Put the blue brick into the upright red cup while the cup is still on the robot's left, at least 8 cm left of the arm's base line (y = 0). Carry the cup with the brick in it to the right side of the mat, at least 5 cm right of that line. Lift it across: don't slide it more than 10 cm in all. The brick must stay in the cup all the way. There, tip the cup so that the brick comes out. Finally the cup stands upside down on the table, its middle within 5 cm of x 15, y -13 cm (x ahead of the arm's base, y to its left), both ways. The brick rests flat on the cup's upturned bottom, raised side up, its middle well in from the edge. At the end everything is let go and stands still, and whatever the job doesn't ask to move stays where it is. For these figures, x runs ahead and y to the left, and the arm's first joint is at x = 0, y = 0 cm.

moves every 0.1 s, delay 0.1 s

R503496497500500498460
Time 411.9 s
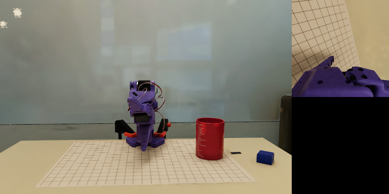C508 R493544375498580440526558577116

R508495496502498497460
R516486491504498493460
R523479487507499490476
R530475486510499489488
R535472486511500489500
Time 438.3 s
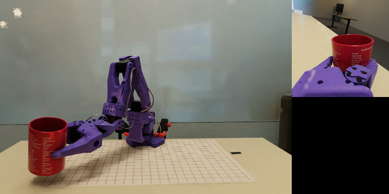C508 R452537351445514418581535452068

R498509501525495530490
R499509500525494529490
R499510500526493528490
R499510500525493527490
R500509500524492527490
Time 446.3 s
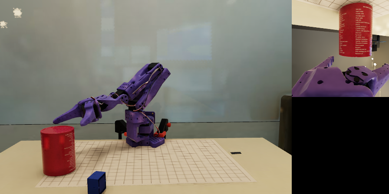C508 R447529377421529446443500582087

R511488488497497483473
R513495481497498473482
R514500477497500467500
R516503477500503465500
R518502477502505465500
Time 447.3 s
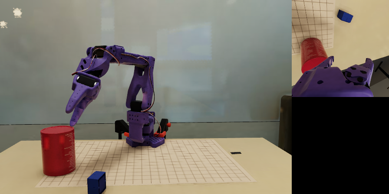C508 R462528357476589462496538592060

R528526482519516479500
R525528486519514484500
R521526489517511490500
R514526495512506494500
R508527498508502497500
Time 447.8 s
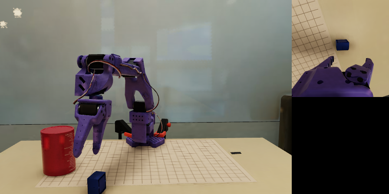C508 R473541350496600492524509597060

R504526500506501498500
R504525502505500498500
R504518502503500499500
R504513502503499499500
R502506501
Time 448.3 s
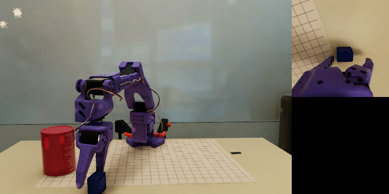C508 R473550349498600496526504596060

R500502502501500500500
hold
hold
R502501501
R502501501
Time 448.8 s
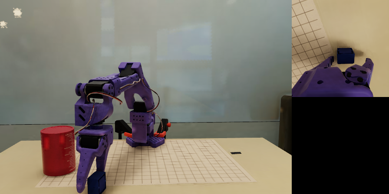C508 R473551349498600498526503596060

hold
hold
R503501497501498500481
R506501493501497500481
R505501495501498500460
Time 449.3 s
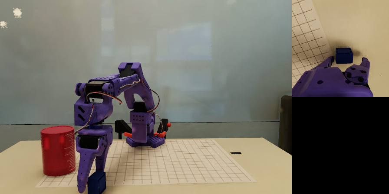C508 R473551348498600497525504597044

R503500499501499500460
R501500500501499500467
R501500500501499500470
R501500501501500500470
R502500501501500500470
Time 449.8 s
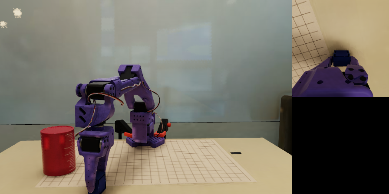C508 R474551347498600497524504597031

R501492500499499500490
R501483499498500501490
R496474503495498502490
R490467505491497503490
R485464508485491508490
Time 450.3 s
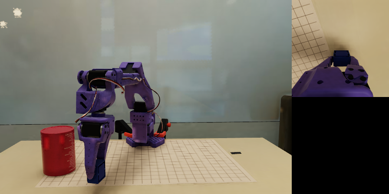C508 R473541347495599489521512597031

R481462510480486513490
R479460512477483519490
R477460515477483525490
R479472516480485528490
R482483515484488529490
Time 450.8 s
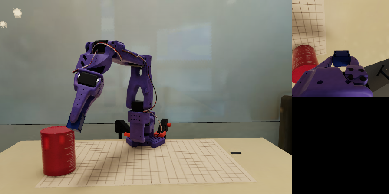C508 R462522354469580448480548586030

R483494517488490531490
R483498517489492534490
R485503517493495533490
R487505517495497533490
R489507516497499531490
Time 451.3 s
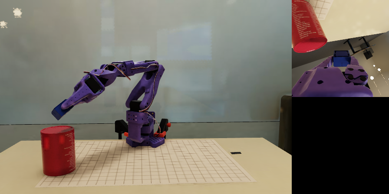C508 R453521362439539431441536572030

R490508515499501528490
R492508514500502524490
R493510513502503521490
R494510510503503517490
R495510509503504514490
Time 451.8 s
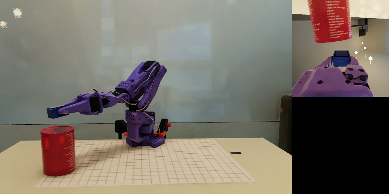C508 R449523368426505433433508574030

R497507507503503510490
R499507505503502505490
R500502501
R501501499500500500490
hold
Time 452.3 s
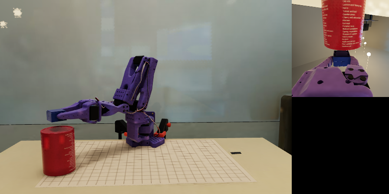C508 R448524370424498435435499576030

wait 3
R500503500
R500506501
R500510500
R500512499
R500511499
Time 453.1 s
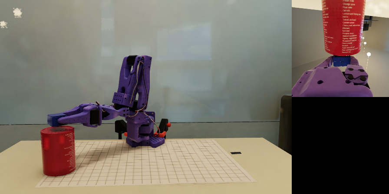C508 R448528370424499435435499576030

R499507499
R499503499500500501520
R499502500501500500520
R500502500501500499517
R500501500500500500505
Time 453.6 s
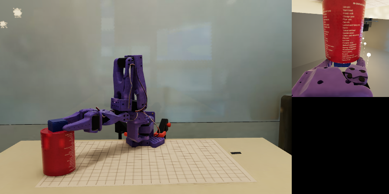C508 R448529370424498435435499576049

hold
hold
hold
R498499502501501499500
R497498505502503499500
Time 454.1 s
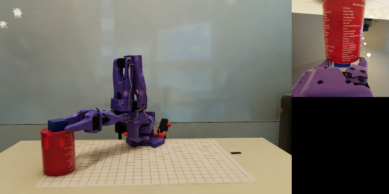C508 R448530370424498435435499576050

R499494506502503498500
R502492507503502496500
R503490506503501497500
R504490506502501497500
R504487505502501498500
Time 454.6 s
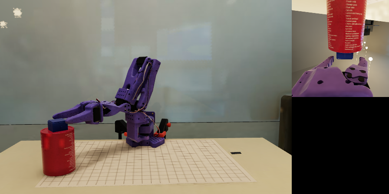C508 R449525373423505436436499577050

R504484505502501498500
R505483505502501498500
R505482506502501498500
R504485505502501498500
R503488504
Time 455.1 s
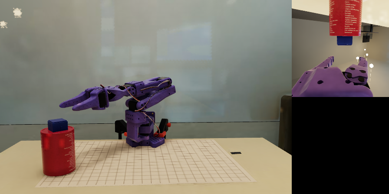C508 R452519375424515437437499577050

R502495502501500499500
R501499500
hold
hold
hold
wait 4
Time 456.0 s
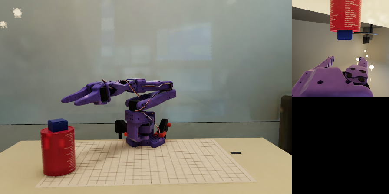C508 R452518375424516437437499577050

hold
hold
hold
hold
hold
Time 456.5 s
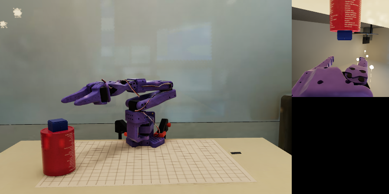C508 R452518375424516437437499577050

hold
hold
hold
hold
hold
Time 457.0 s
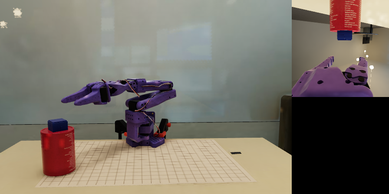C508 R452518375424516437437499577050

done
